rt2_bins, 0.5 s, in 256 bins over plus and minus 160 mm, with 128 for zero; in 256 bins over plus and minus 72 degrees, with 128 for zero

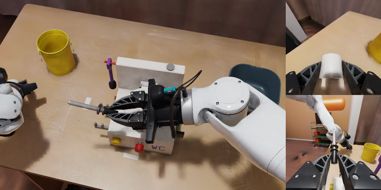R 379 81 204, -19 96 -23, 98 19 0, 15. L 468 438 25, 56 43 -71, 61 -79 0, 49. Camera 93 -59 809, 49 12 -86, 24 -97 0

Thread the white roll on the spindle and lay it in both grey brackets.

0 128 128 128 128 128 128 255 128 128 133 128 128 128 135
